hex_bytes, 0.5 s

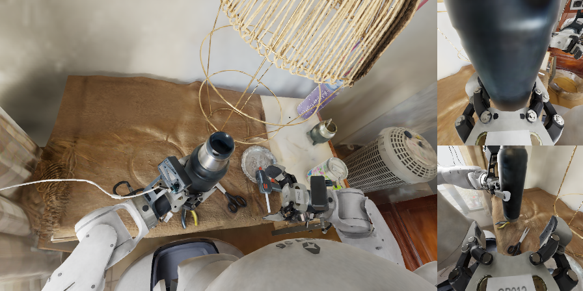R 260 485 150, -98 9 16, 16 -1 99, 125. L 111 497 185, 78 -1 62, 62 0 -78, 91. Camera 701, 26 85 46, 96 -29 0

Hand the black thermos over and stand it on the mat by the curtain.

5687E657353B89A8150007FE5287129C580E8029C6
